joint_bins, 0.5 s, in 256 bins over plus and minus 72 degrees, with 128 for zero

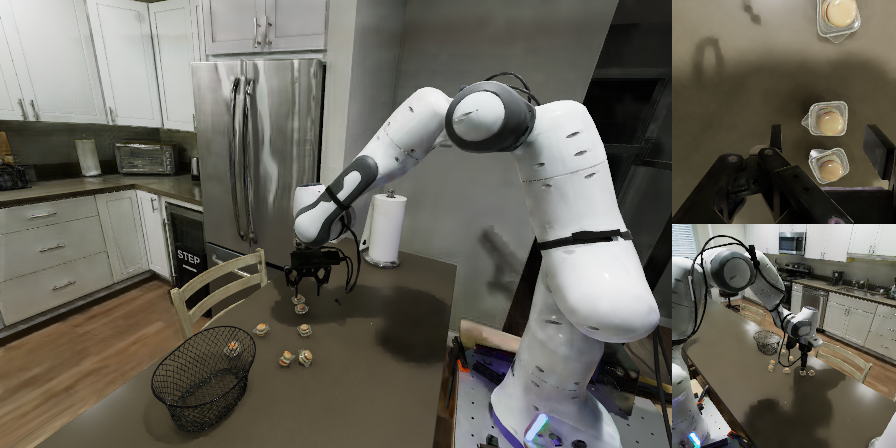R joints -3 27 -4 -116 3 142 43, 592 -70 78, -2 0 -100, 78 63 -2, 63. Camera 226 562 575, 39 -86 -34, -90 -44 8

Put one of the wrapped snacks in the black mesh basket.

128 128 128 127 127 129 129 180
